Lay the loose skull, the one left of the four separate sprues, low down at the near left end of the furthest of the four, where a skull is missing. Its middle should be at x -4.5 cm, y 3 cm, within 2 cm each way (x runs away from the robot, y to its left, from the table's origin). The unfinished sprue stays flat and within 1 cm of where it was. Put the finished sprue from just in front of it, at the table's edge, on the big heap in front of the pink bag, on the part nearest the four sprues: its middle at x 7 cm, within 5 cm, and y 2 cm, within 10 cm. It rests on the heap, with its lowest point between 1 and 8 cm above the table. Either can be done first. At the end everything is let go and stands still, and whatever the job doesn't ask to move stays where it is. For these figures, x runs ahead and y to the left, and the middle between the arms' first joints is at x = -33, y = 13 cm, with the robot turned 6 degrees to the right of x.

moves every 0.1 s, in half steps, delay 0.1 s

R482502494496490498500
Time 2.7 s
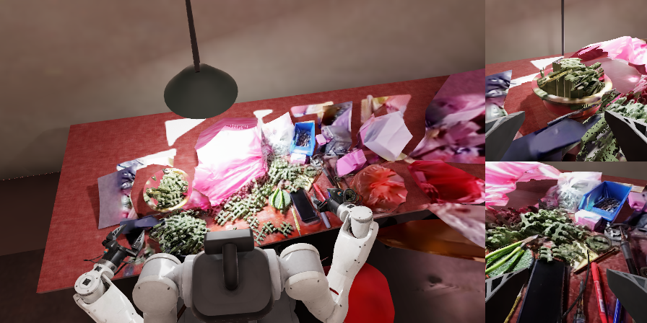C559 R586777377465559573590498544080e575765264 L389777336531527591595501468080e435759232

R465504488492480495500
R432508479483462488500
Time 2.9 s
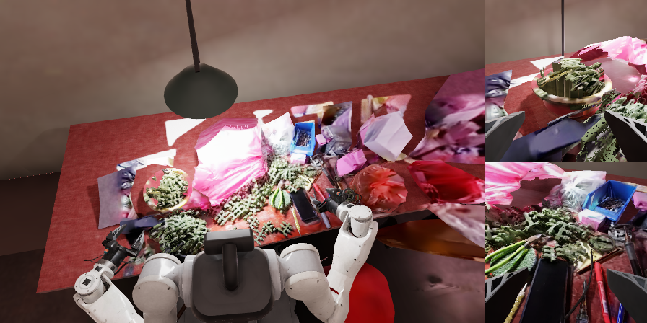C559 R583777376461561569587499550080e577763264 L389777336531527591595501468080e435759232

R406512471478446482500e590440503
R391514465478436476500e607422519
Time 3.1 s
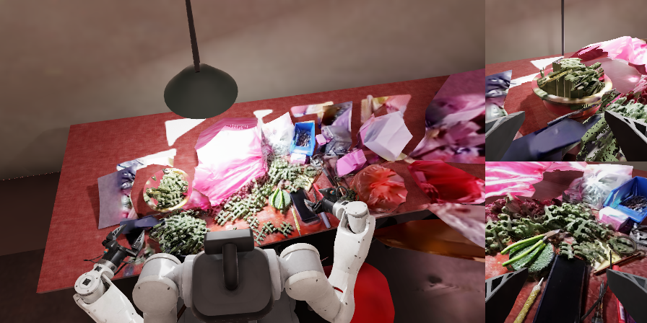C559 R572778373452567556575499566080e584759265 L389777336531527591595501468080e435759232

R386518458477430470500
R380516458479426466500
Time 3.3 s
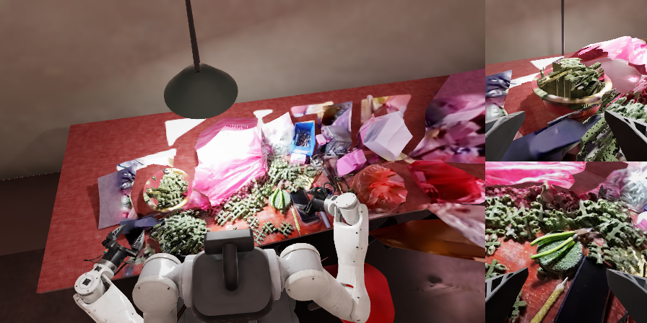C559 R559781368447576537556500583080e594752269 L389777336531527591595501468080e435759232

R383510466488428463500
R386508471494428463500e564406629
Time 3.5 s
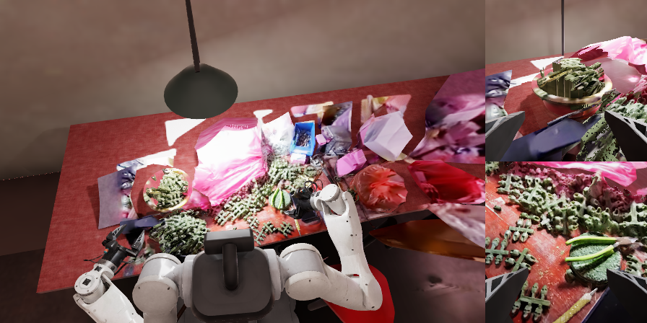C559 R545784363449584517533500595080e601745279 L389777336531527591595501468080e435759232

R388506475498428464500e531424650
R395510482506430458500
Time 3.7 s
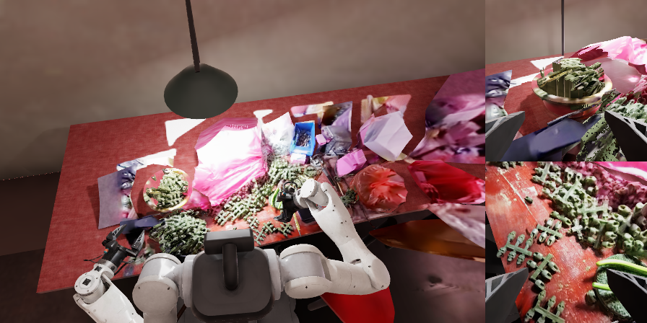C559 R534788357456590501508503600080e603739291 L389777336531527591595501468080e435759232

R380510490512426461500e438506661
R362518492515426467495e417502663
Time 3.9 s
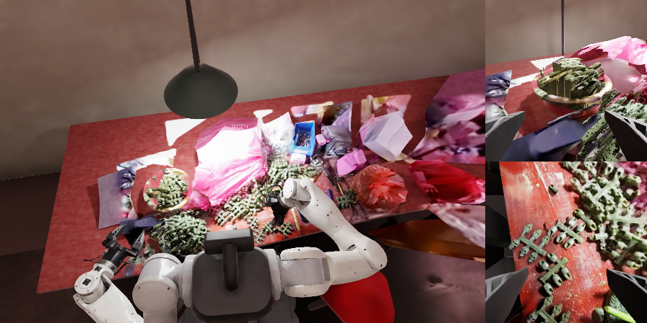C559 R524792353470595492484503599080e600738305 L389777336531527591595501468080e435759232

R362526494519428470495e402486661
R378534494521436474494e396488632
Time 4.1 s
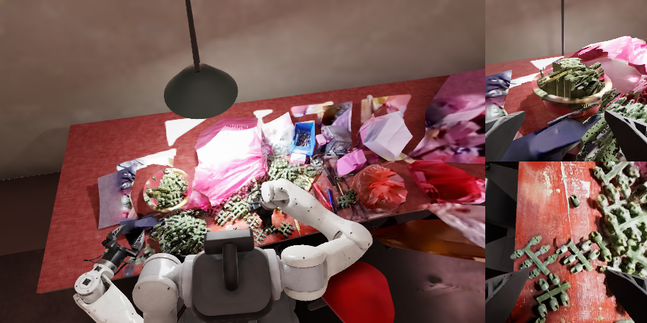C559 R512797350484598490460503592075e591738319 L389777336531527591595501468080e435759232

R394536499520444482500
R414538493513456487500
